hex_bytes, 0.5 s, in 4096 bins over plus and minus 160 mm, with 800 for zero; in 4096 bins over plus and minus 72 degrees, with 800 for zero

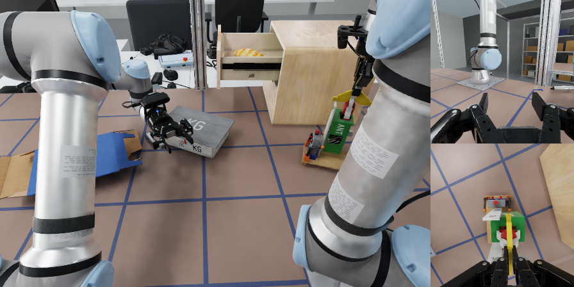R 416 374 670, 3 100 -1, 32 0 95, 8. L -103 481 551, 56 0 -83, -83 0 -56, 69. Camera 644, 0 65 76, 100 1 0

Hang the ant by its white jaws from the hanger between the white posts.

8017FA81A800800800FFF80080080080080080035E
